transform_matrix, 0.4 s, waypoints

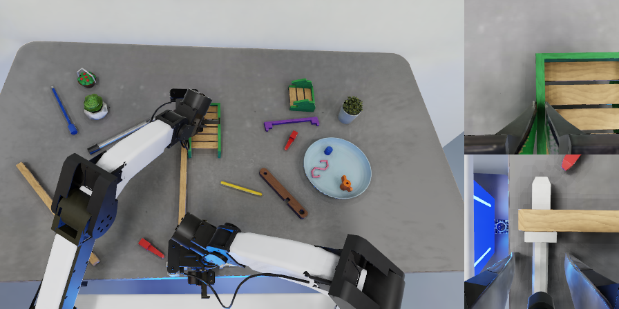R 151 22 15, -1 25 -97, 100 4 0, 43. L 542 56 59, 65 0 -76, 2 -100 2, 8. Camera 3 -1 842, 48 -7 -88, -1 -100 8
right matrix: -0.034 0.999 -0.010 0.151 0.968 0.036 0.249 0.022 0.249 -0.001 -0.968 0.015; gripper: 0.043
left matrix: 0.758 0.023 0.652 0.542 0.028 -1.000 0.004 0.056 0.651 0.015 -0.759 0.059; gripper: 0.008

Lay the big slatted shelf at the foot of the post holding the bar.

right matrix: -0.028 1.000 -0.010 0.150 0.968 0.030 0.249 0.017 0.249 -0.003 -0.968 0.033
left matrix: 0.759 0.024 0.651 0.543 0.024 -1.000 0.009 0.057 0.651 0.009 -0.759 0.058; gripper: 0.024
